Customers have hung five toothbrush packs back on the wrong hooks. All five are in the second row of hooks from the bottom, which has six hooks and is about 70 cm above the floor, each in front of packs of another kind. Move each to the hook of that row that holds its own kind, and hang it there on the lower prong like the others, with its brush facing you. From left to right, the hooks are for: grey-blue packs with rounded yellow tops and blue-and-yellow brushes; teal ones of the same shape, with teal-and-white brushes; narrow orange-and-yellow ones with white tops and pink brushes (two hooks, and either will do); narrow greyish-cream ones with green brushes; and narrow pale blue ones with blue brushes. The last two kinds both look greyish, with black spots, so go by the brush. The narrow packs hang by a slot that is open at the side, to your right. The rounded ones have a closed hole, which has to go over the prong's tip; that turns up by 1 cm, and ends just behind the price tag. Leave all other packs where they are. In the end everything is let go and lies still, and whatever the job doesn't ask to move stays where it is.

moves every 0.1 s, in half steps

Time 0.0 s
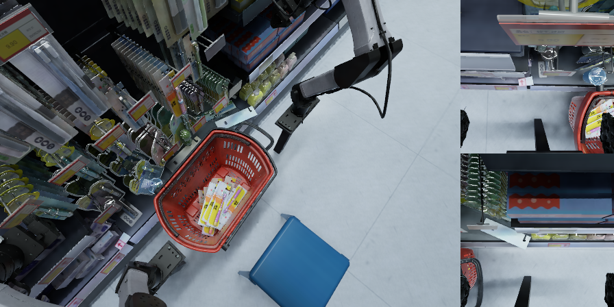C569 R538628418463587532566500575094 L394629252468589533567497574094

L501500501503500503490
L503500503507500507490
L504502504513498518495
L507498507520498528500
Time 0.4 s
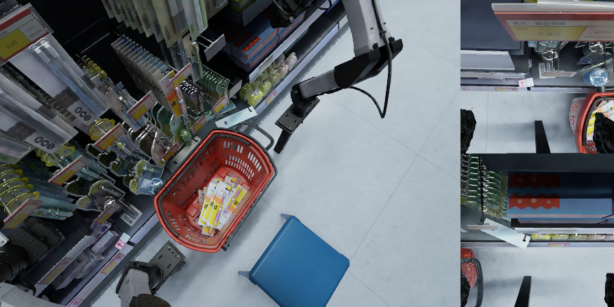C569 R538628418463587532566500575094 L395631252465587534567498574085

L509492513528500537500
L503486519533500540500
L498484521535500541500
L492482524538498541500
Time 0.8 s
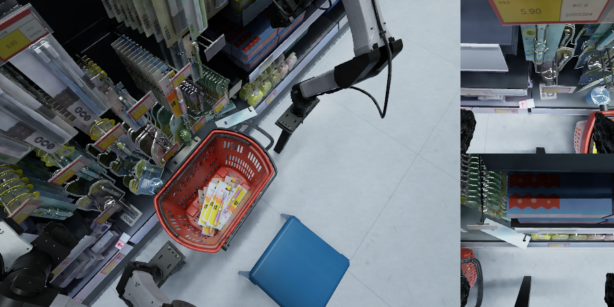C569 R538628418463587532566500575094 L398633252450575543567501574085

L490480525538500541500
L490478525539500543500
L489476526539500543500
L490472525540502544500
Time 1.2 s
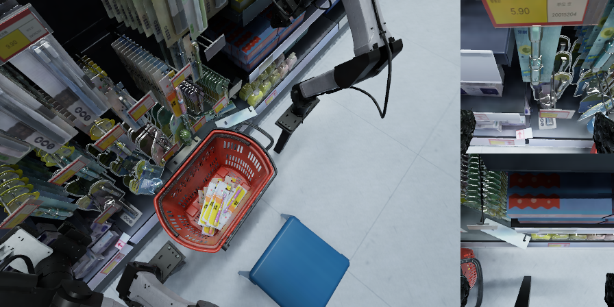C569 R538628418463587532566500575094 L399635254438558553566502575085

L490468525540502544500
L492464524539502543500
L495462521534502537500
L495460518528502531500
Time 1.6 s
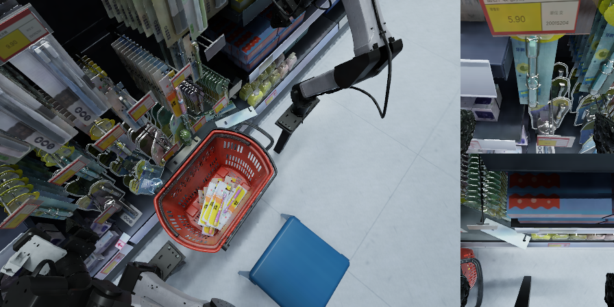C569 R538628418463587532566500575094 L399636256430539559565501576085

L495460515520504522500
L495466510515502516500
L497470506511502512500
L500476506509502510500
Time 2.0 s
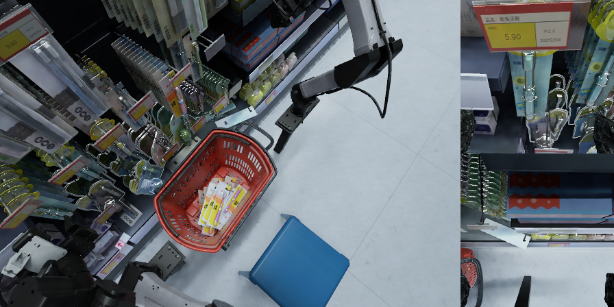C569 R538628418463587532566500575094 L398634257429533562566501575085

L500478506508502509500
L500480506508502509500
L501480504508502509500
L500480503507502507500
